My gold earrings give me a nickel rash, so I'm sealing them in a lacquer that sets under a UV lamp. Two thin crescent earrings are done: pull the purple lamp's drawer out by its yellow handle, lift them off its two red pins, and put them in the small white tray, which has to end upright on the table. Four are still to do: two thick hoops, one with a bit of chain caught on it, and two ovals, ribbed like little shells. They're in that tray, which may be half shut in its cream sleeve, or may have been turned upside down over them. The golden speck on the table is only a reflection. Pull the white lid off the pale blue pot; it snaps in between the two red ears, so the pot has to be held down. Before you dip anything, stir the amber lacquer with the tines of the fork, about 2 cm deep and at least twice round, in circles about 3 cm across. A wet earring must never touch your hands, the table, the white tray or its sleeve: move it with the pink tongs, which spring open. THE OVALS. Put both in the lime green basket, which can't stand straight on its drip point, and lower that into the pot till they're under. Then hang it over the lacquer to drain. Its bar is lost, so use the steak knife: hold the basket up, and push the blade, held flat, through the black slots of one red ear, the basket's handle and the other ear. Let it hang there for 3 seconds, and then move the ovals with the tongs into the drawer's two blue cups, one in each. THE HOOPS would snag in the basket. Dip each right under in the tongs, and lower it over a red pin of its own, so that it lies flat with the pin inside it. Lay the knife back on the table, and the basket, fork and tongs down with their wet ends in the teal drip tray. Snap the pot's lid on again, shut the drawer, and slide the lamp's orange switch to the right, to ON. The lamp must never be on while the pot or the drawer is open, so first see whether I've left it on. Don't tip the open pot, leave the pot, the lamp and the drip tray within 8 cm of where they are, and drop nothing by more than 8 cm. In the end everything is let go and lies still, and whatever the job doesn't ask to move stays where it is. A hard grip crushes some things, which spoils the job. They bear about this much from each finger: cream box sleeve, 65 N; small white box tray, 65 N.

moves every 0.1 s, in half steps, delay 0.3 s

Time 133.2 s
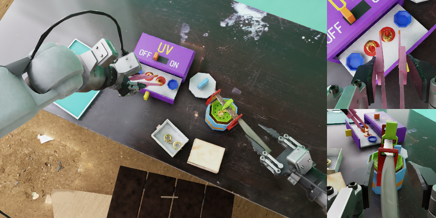C573 R555683292439532573575494566040e619626155 L486694329544586527549503413033e389602248

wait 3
L499504502
L499510502
L499514502
L500516500e514474506
L502514499e517468507
L494512502
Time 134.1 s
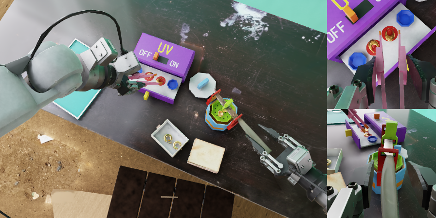C573 R555683292439532573575494566040e619626155 L486695329543586528549503413033e390602248

L497510503
L501510502
L502506499502500499467e512482505
L502504499500500500467e509482503
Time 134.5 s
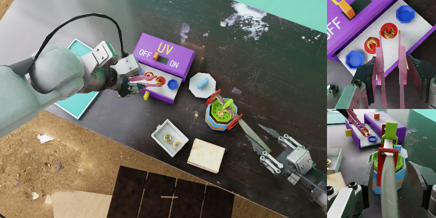C573 R555683292439532573575494566040e619626155 L486698329543586528549503413033e392598249

L498502499501502502474
L500502500501500502474
L499502498500500500474
hold
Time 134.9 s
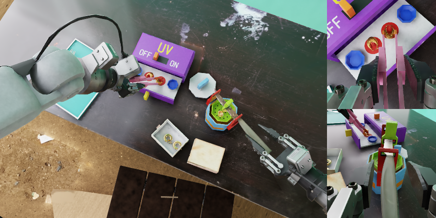C573 R555683292439532573575494566040e619626155 L486698329543586528549504413026e393597249

hold
hold
hold
L500486500
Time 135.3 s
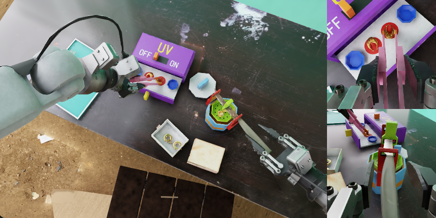C573 R555683292439532573575494566040e619626155 L486698329543586528548504413026e393597249

L500472500
L499450496
L499436490501502502490e496450487
L511438474499516509490e517432495
L518450463499530517490
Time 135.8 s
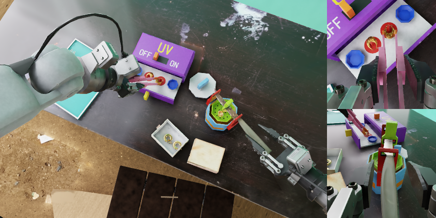C573 R555683292439532573575494566040e619626155 L485696329543586528548504413026e393595249

L522462462498534520490
L521466464498534520490
L519474467498534520490e571430506
L521478466498532520490e578430503
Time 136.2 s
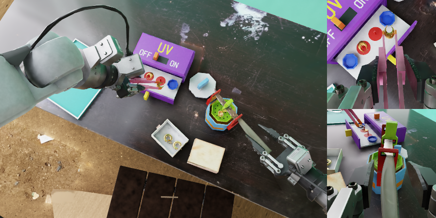C573 R555683292439532573575494566040e619626155 L487686322540590520535505407026e396584248

L515488468499532523490
L517496468498532521490
L519504467497530518490
L517508474498526515490e565474501
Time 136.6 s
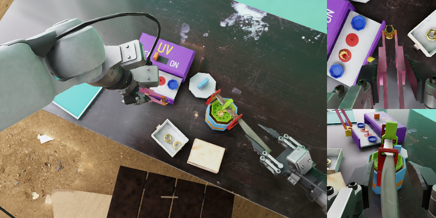C573 R555683292439532573575494566040e619626155 L492682313530595508511505401026e409573249

L514508479498522513490e560476498
L505502490500512508490
L503500497502508506490
L506502492500510506490
